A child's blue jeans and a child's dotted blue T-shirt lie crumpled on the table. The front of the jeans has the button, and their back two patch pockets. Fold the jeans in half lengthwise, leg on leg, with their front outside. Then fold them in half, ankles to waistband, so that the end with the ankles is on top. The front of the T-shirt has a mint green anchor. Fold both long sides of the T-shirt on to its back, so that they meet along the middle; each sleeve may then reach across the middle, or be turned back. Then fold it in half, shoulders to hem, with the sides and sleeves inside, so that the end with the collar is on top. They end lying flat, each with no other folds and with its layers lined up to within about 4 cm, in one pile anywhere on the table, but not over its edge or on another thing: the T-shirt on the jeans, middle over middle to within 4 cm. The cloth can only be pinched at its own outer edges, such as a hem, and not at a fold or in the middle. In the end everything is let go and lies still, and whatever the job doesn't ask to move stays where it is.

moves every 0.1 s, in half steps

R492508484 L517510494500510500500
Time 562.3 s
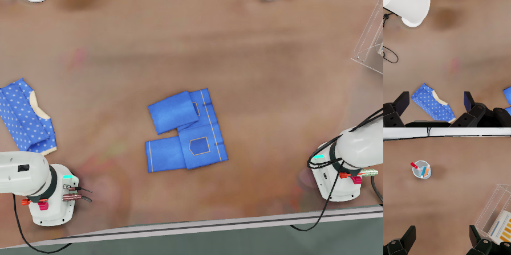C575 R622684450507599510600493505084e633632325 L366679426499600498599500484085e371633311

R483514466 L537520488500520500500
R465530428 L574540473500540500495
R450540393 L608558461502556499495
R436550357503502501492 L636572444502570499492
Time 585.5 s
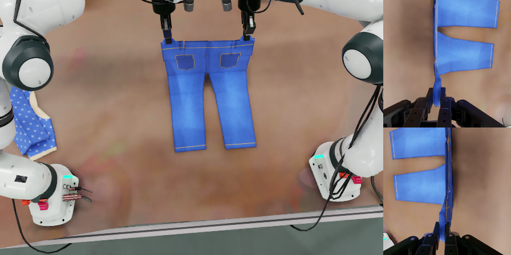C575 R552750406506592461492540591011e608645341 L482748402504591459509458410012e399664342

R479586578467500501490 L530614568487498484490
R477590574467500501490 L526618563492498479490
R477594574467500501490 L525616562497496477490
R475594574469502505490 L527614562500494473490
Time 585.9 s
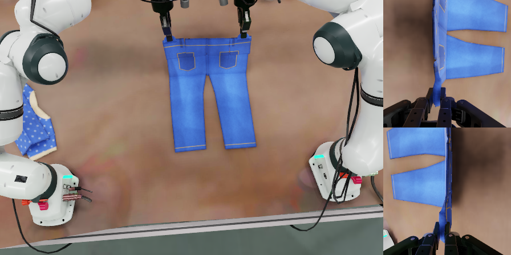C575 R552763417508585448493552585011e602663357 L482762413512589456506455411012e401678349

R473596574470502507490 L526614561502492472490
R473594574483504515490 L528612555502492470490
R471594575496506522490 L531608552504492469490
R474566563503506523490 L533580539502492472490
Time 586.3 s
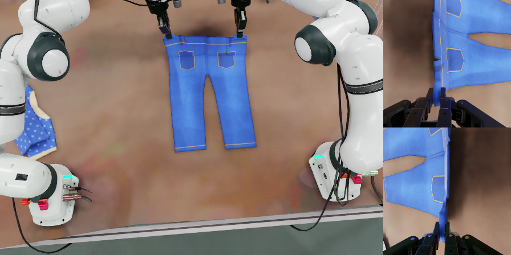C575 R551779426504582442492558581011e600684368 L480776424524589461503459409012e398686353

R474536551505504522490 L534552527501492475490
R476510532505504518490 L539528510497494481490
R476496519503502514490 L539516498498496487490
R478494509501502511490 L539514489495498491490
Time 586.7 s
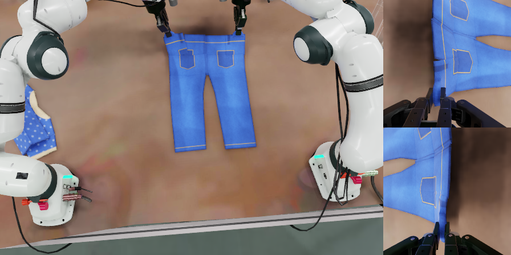C575 R550782431499583444490555583011e601689371 L480779428530588463502460408012e396689355

R481496503500502509490 L540516486496498493490
R482500500499502507490 L537518484495498494490
R486502498499502507490 L535522485495498494490
R488502499498502505490 L531522486495496496490
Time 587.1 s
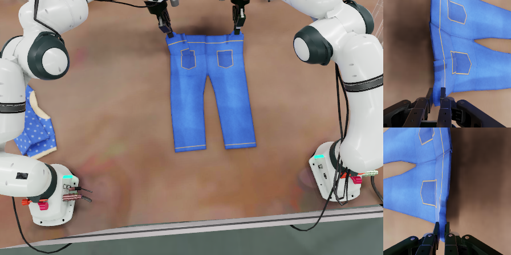C575 R549781432497583444490555583011e601690371 L483780427532587462501459409012e396690355

R493502499 L523518493
L513508498
L505498502
L499494503
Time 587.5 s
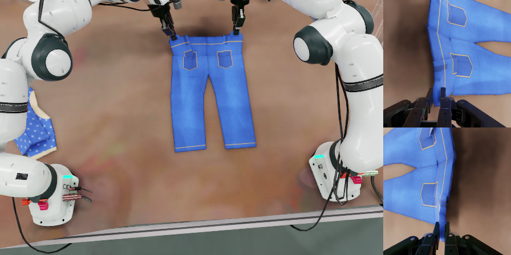C575 R548782431496583444489556582011e601690371 L485782426533586461501458409012e397692355

L496492502
L497496499
L495498496
L495498496
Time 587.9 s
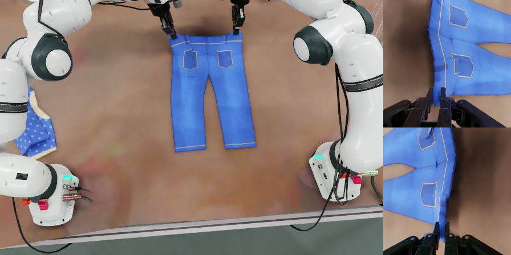C575 R548782432496583444489555583011e601690371 L485782427534586462502459409012e397692355

L495498496
L495498496
L495498496
L495498496
R500498500500500500527 L495498496500502500527
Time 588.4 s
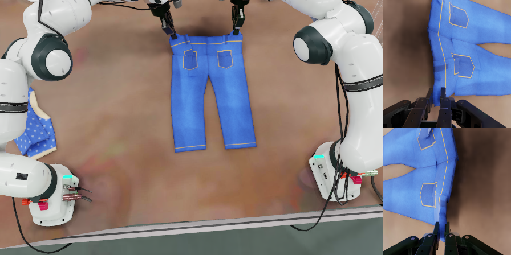C575 R548782432496583444489555583011e601690371 L485782427534586462503458409012e397692355

R500498500500500500527 L495498496500502500527
R502498499500500500527 L495498496500502500527
R502500499500500500518 L495498496500502500518
R502500499500500500509 L491478500500502500509
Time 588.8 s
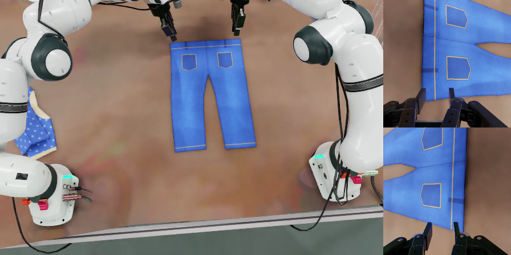C575 R548782432496583444489555583038e601690371 L485781426533586461502458409039e397691355

L488458506
L484428499500496504500
L480406488497490508500
R501478506 L484422443496476518500
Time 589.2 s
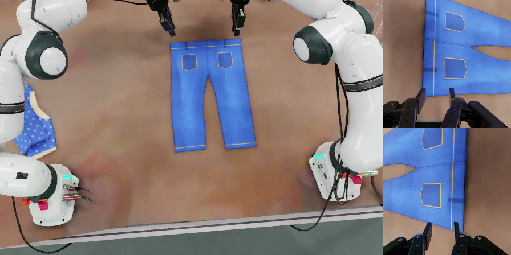C575 R548782432496583444489555583038e601690371 L484772427534587463506459409039e396685354

R501478506 L486448433497476520500
R501460511503500501500 L489476391497464529500
R491432513505508497500 L492496356498448535500
R479406515510516493500 L490506326499434541500
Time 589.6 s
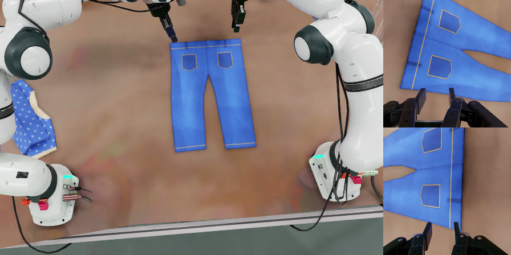C575 R547778435494584447490553584038e601689371 L486767414530589466528458414039e393669347

R441414499512536476500 L481508305500428545500
R410434481514554461500 L472512287502424548500
R381462464518570452500 L467518281504422547500
R365488459526580449500 L470512291509420545500
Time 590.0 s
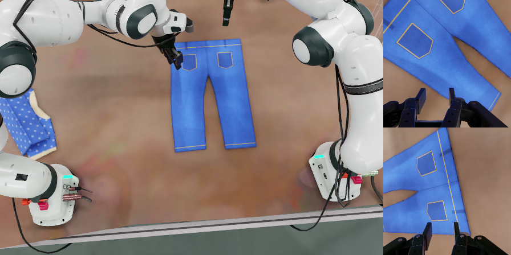C575 R533768434494589454519546587038e597684367 L487769383519594473567467433039e395650331

R363500460531586451500 L478498307516418539500
R372500460533590454500 L487486320519418533500
R382494462534594460500 L494480326522418529500
R388490465534596465500 L500478329523420527500
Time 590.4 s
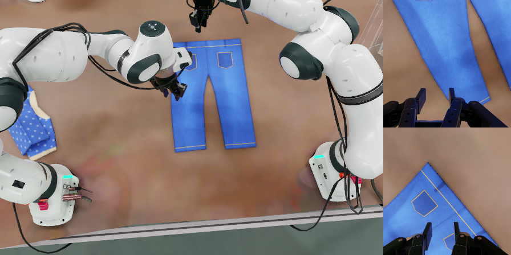C575 R509769428497596471562524574038e586682357 L484771353508598482593486467039e397638311

R391488466534598469500 L506478340524424521500
R392490468534598474500 L510480353527428518500
R395492470535594480500 L514480387524444512500
R400494475535590485500 L516482418522456507500
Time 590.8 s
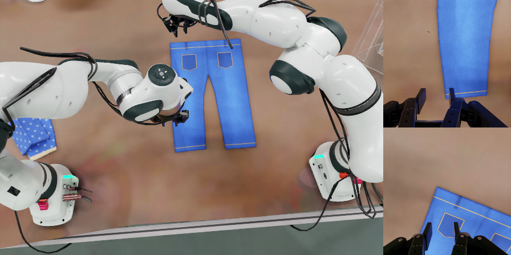C575 R489767422497599487592508539038e577681348 L482770328499600492600501501039e397633297

R423498485532574488500 L520482460516474501500
R444502495528558493500 L525484492513488498500
R474504506520538494500 L529486508511498495500
R496504513513522495500 L531486513508502494500
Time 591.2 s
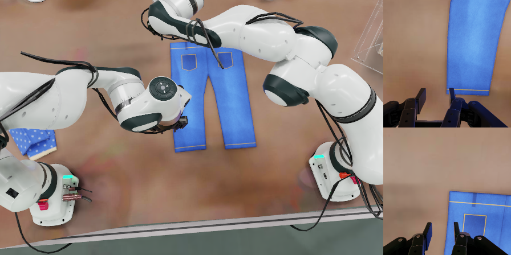C575 R478767418497600498599504514038e572681342 L481770324497600495599503511039e396632293

R511502517508514494500 L532486510508504494500
R514500518508508494500 L534486510508504494500
R511500512508506494500 L530486507506504495500
R509500509506506495500 L524490503503504496500
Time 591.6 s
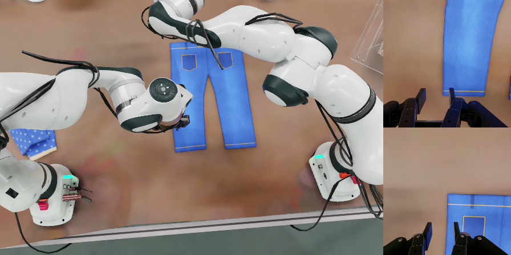C575 R479767420498600500599502511038e572681342 L484769325499600498599501510039e396632293

R505500504504504495500 L516494501
L508498503
hold
hold
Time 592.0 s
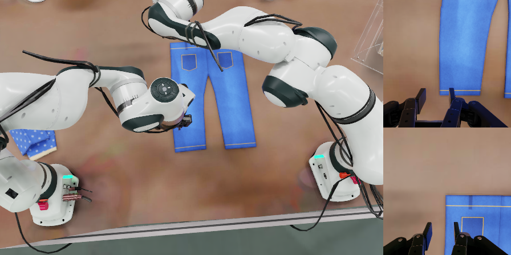C575 R480767420499600501600501510038e572681342 L485768326500600499600500510039e396632293

L499504498
L499504498
L499504498
L499504498
L499504498
hold
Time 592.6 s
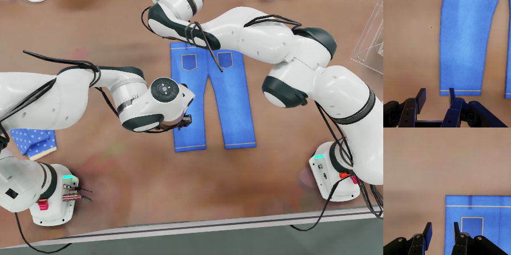C575 R480767420500600502600500509038e572681342 L485768326500600499600500510039e396632293

hold
hold
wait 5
R502516499499500503500 L500516496499500503500
R502534499498500505500 L500532491499502507500
